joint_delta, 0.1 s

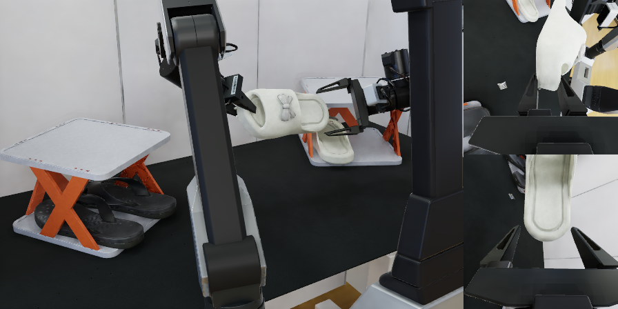R joints 12 104 -24 -69 45 -79, 352 -134 198, 49 85 -21, 51 -8 86, 94. L joints -20 111 -92 38 -46 28, 357 78 235, 1 -80 -59, -84 -33 43, 33. Camera -490 621 553, 79 -48 -38, -52 -85 -1

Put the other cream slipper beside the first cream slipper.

R516513486496485508501 L500500500500500500467
